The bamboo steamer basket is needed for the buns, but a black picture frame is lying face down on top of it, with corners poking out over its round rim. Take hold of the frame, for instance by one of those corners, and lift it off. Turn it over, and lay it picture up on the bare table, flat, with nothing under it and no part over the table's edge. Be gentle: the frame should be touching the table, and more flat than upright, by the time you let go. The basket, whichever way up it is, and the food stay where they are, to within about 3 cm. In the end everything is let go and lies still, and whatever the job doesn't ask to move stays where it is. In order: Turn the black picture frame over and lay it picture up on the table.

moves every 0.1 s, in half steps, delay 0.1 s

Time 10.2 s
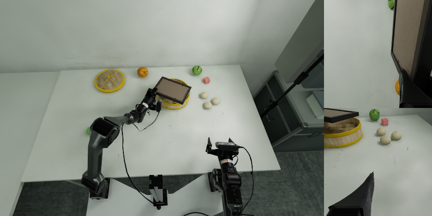C559 R570711331505538592600499495100 L487709410543514589492599488015

L500460500507500493490
L500466500506500494490
L500476500506500494490
L501486501
L501494501
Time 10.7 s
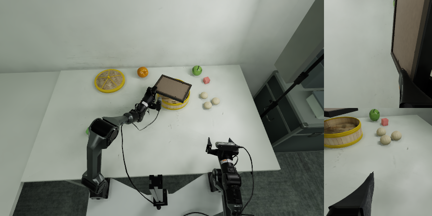C559 R570711331505538592600499495100 L487704410543511590495599490015

L501496501
hold
hold
hold
hold
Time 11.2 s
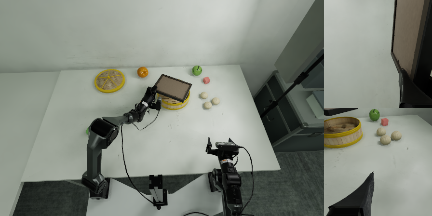C559 R570711331505538592600499495100 L487704410543510590496600491015

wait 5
L497502497496500496490
L496502496493500490490
L491502492487498476490
L486502486481496465490
L479500479474494447490
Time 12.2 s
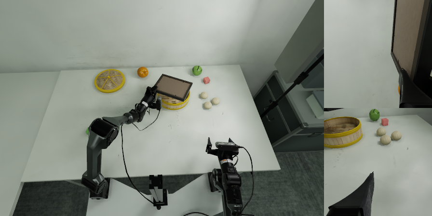C559 R570711331505538592600499495100 L487704409544510589510598484015

L474498475468494433490
L470498471462492418490
L466498466456492410490
L463500464455490406490
L460500461455490406490
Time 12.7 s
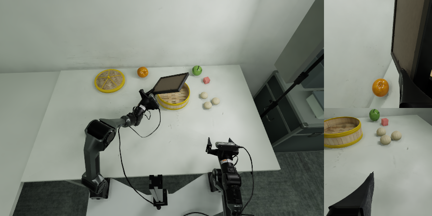C559 R570711331505538592600499495100 L484703403544510589557574464015

L457502461455490406490
L456504460455490406490
L454506458455490406490
L457506455456490407490
L457508455456490407490
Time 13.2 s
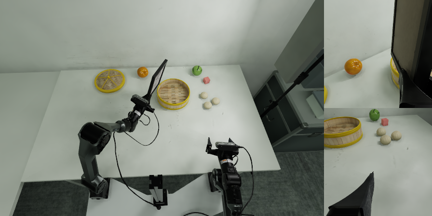C559 R570711331505538592600499495100 L477703394542509590590507457015

L458510454455492409490
L457514455455492409490
L460516455455492411490
L463520455451490416490
L464522457447488417490
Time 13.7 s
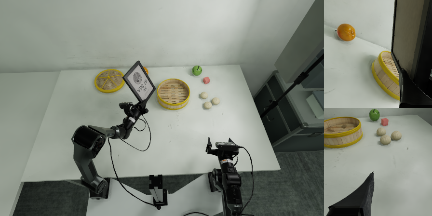C559 R570711331505538592600499495100 L469704385541511591568430477015

L467526459444486423490
L470536462438486429490
L471546466438484443490
L473552468441484454490
L476554471447486471490
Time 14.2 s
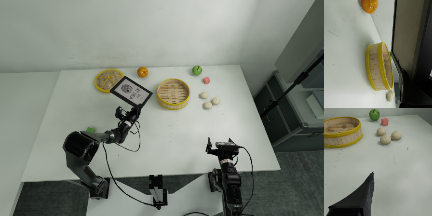C559 R570711331505538592600499495100 L465708378540525588523404516015

L477554475452488481490
L481552482460492495490
L484550487470496505490
L489542492480500512490
L491532494487502513490
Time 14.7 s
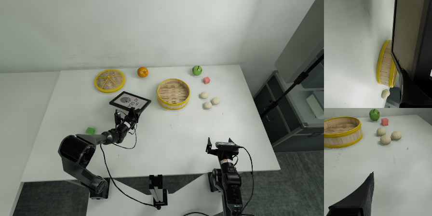C559 R570711331505538592600499495100 L463715376537540584511409539015

L493524496492504514490
L491520497495504514490
L491518497497504514490
L491518497499504513490
L493516496499504513490
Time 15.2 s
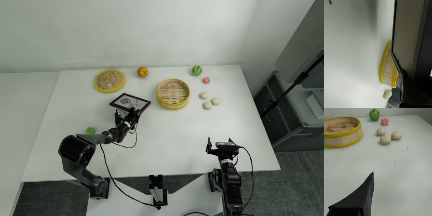C559 R570711331505538592600499495100 L463716376537542583512409541015

L493516496499504513490
L493516496499504513490
L494514497497502509490
L497510497
L500506497
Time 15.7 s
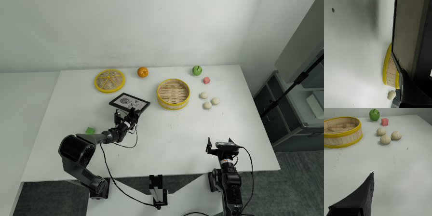C559 R570711331505538592600499495100 L462717376536544582517410541015

hold
hold
hold
L499512499
L499522499
L499528499
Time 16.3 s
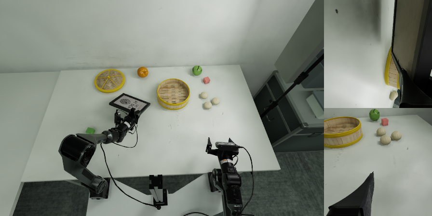C559 R570711331505538592600499495100 L462720375536546581518411542015

L500528500
L500522503
L501518501
L501510501
L500508500
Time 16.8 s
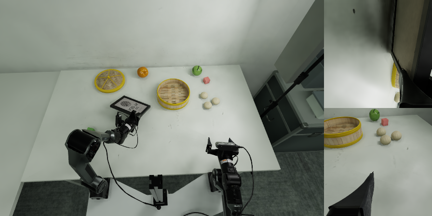C559 R570711331505538592600499495100 L462725376536545582518411541015

L500508497499500499514
L500508497497500500510
L499510496493500502528
L499512496489500503520
L500514497483498503532
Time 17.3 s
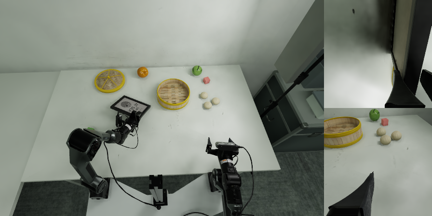C559 R570711331505538592600499495100 L463726376536546581520411542043

L500512500482498504522
L500510503482498504531
L501510504482498504521
L500510503486498503517
L499508501487498502508
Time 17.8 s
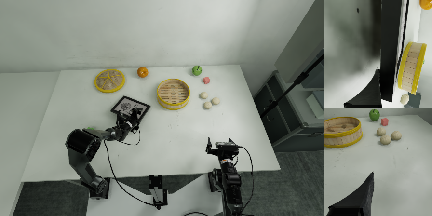C559 R570711331505538592600499495100 L463727377534556576524417550089

L494506492492498500500
L491504483493498499500
L485504469496496499500
L480508458494496497500
L477508449496496499500
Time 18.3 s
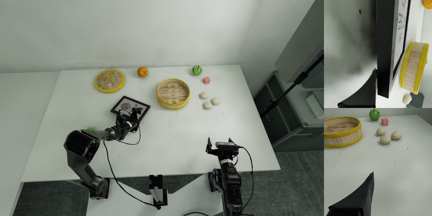C559 R570711331505538592600499495100 L462728374533557575525418551091

L475504448497496497500
L474490444
L472478440
L472456440501496493500
L474442441506498491500
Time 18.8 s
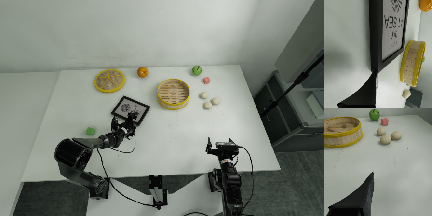C559 R570711331505538592600499495100 L457719363534552578523415547092

L478438451510498490500
L483438458510496490500
L487458468504498493500
L490476476499498496500
L494500480493498496500
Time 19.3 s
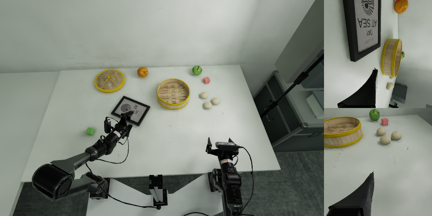C559 R570711331505538592600499495100 L454705359536541584518409536092

L496514484490498499500
L496520487490498499500
L497522489490498499500
L497522489490498499500
L497522489490498499500
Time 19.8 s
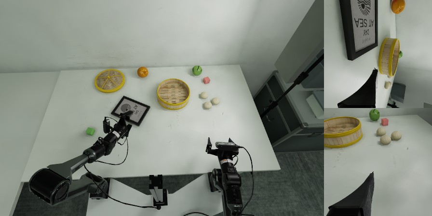C559 R570711331505538592600499495100 L454705358536541584518409537092

L498518490490498499500
L498512493493498499500
L501508496
hold
hold
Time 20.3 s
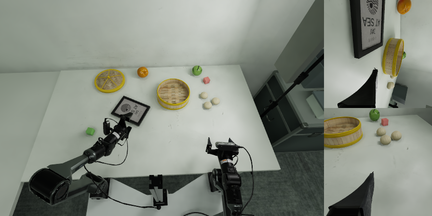C559 R570711331505538592600499495100 L454707357536544582517410541092

hold
hold
hold
hold
hold
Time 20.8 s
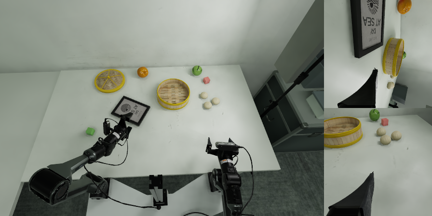C559 R570711331505538592600499495100 L454707357536544582517410541092

hold
hold
hold
hold
hold
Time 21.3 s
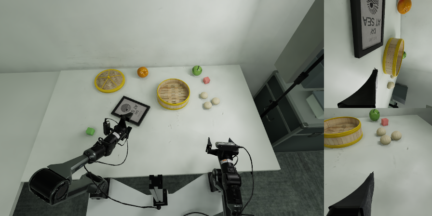C559 R570711331505538592600499495100 L454707357536544582517410541092

hold
hold
hold
hold
hold
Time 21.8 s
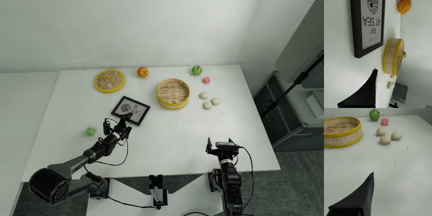C559 R570711331505538592600499495100 L454707357536544582517410541092

done
